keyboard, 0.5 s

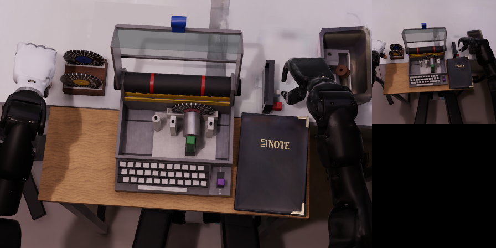R 213 1201 442, -53 85 -2, 6 6 100, 24, tips -28 92 161, -33 138 175, -34 100 113, -51 109 108, -69 116 101. L -298 1170 462, -12 99 8, 9 -7 99, 34, tips -11 107 153, -10 168 148, 8 124 97, 22 122 94, 44 125 93. Camera 1267, 0 96 28, 100 0 0

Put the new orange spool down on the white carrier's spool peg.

R> x2 L> a15 f33 w4 k3 e1 l4 z6
